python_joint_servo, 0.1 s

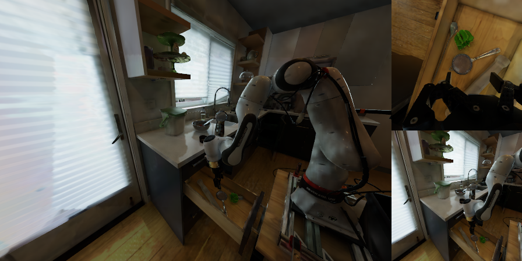R joints 7 28 12 -135 -24 146 21, 407 135 -168, -19 -21 -96, -35 93 -13, 80. Camera 159 659 413, 63 -69 -36, -74 -68 1
arm.servo_j([0.129, 0.483, 0.206, -2.350, -0.421, 2.552, 0.359])
arm.gripper.move(0.080)

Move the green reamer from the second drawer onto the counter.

arm.servo_j([0.086, 0.465, 0.253, -2.394, -0.433, 2.482, 0.144])
